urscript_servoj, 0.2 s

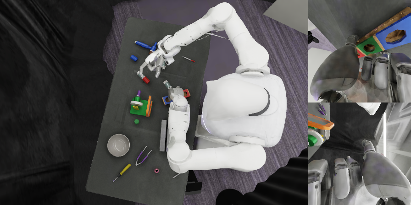R joints 79 -62 -8 89 -25 10 27, 468 -142 241, -9 99 -7, -93 -6 35, 69, tips -60 -50 201, -59 -132 199, -28 -72 101, -7 -73 95, 13 -82 86. L joints 92 -14 -34 97 -105 8 -9, 290 -100 18, 1 1 -100, 48 -88 0, 67, tips -56 53 199, -54 133 198, -26 75 101, -7 77 96, 12 80 85. Camera 393 244 1402, 3 -20 -98, -99 -14 0
servoj([1.3758, -1.0827, -0.1333, 1.5467, -0.4331, 0.1704, 0.4704]) # right
rq_move(69) # right
set_thumb([-0.060, -0.050, 0.201]) # right
set_index([-0.059, -0.132, 0.199]) # right
set_middle([-0.028, -0.072, 0.101]) # right
set_ring([-0.007, -0.073, 0.095]) # right
set_little([0.013, -0.082, 0.086]) # right
servoj([1.6088, -0.2444, -0.5885, 1.6975, -1.8292, 0.1366, -0.1654]) # left
rq_move(75) # left
set_thumb([-0.056, 0.053, 0.199]) # left
set_index([-0.054, 0.133, 0.198]) # left
set_middle([-0.026, 0.075, 0.101]) # left
set_ring([-0.007, 0.077, 0.096]) # left
set_little([0.012, 0.080, 0.085]) # left

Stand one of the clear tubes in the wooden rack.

servoj([1.3838, -1.0879, -0.1365, 1.5428, -0.4631, 0.1742, 0.4646]) # right
rq_move(139) # right
set_thumb([-0.056, -0.058, 0.201]) # right
set_index([-0.055, -0.124, 0.199]) # right
servoj([1.6222, -0.2500, -0.5817, 1.7139, -1.8204, 0.1462, -0.1668]) # left
rq_move(67) # left
